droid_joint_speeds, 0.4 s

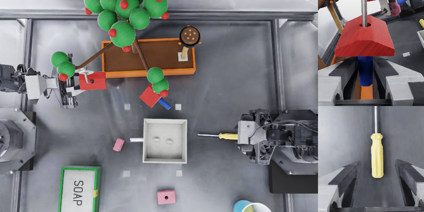R joints -5 -36 73 0 27 -2, 16 -261 72, 2 43 -90, 100 -5 -1, 40. L joints 57 10 66 56 -82 8, 168 155 161, 6 -100 0, -94 -6 -33, 13. Camera -6 -5 883, 14 -2 -99, 0 -100 2

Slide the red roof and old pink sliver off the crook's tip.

[0.01, 0.00, 0.00, -0.01, 0.00, 0.01, 0.29, -0.15, -0.10, 0.10, -0.14, 0.03, 0.02, 0.95]
